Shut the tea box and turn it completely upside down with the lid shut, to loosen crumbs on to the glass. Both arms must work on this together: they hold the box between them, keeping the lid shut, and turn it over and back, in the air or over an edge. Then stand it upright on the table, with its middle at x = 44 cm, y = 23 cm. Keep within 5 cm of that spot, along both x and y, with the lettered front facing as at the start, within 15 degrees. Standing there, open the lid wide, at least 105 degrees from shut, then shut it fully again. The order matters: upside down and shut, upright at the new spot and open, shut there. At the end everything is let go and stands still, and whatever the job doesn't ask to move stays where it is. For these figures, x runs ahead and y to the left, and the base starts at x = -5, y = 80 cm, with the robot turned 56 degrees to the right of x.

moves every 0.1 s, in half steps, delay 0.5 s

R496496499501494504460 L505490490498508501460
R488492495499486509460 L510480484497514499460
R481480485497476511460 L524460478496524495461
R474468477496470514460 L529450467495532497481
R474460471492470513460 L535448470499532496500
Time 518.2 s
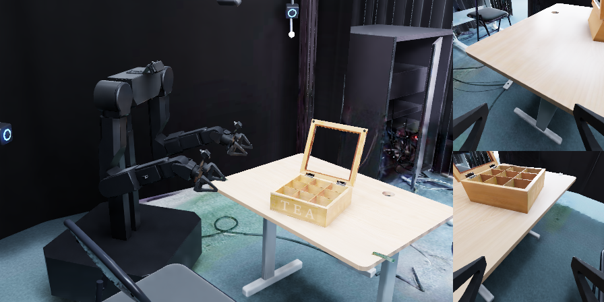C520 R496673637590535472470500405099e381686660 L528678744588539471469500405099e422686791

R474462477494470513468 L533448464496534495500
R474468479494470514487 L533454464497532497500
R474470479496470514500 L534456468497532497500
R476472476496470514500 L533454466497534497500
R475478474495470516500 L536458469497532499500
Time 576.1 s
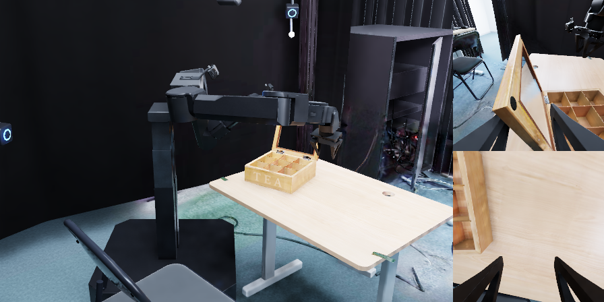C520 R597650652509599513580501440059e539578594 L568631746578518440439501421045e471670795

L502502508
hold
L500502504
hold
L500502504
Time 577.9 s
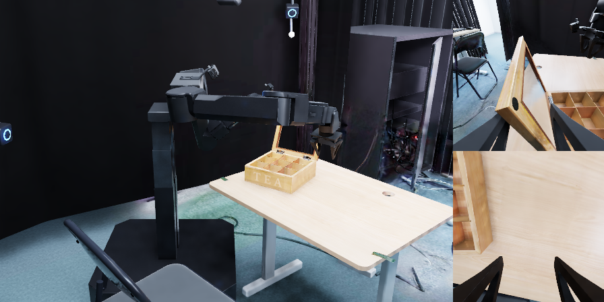C520 R597650652509599513580501440059e539578594 L567630745579517441440506421045e471671794

L452504440524522478500
L454508440522520480500
L454512440520520478500
L452518438518522478500
L450526440518522480500
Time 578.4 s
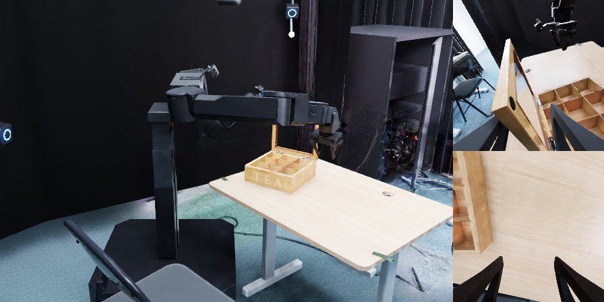C520 R597650652509599513580501440059e539578594 L557629731572517433432533435045e472670794

L450530442518520480500
L452532444518520478500
L452536448516520478500
L456540452514520480500
L458544456514520480500
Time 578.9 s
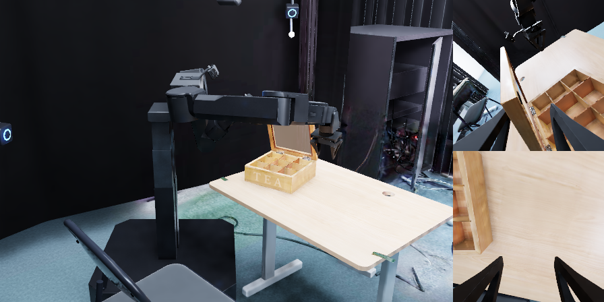C520 R597650652509599513580501440059e539578594 L549633718565517426433559455045e472672791

L460544458514520478500
L458544460512520478500
L458548462514520478500
L458556468516522478500
L462562474516522478500
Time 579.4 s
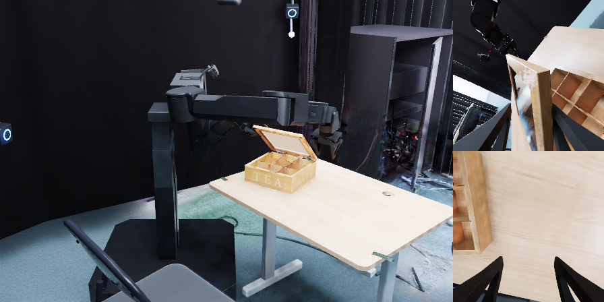C520 R597650652509599513580501440059e539578594 L540643707557518420443579477045e466677784

L468560480512518488500
L476552486510512494500
L482536496508506492500
L478530500506506494500
L470526508506504498500e482476532
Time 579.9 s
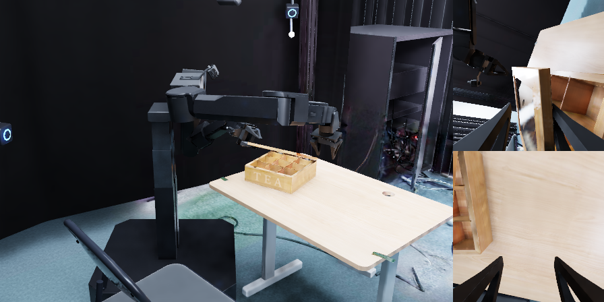C520 R597650652509599513580501440059e539578594 L534655699550515415464593495045e459676786

L466518512504504500500
L462510516
L462506518
L456496520
L460492524
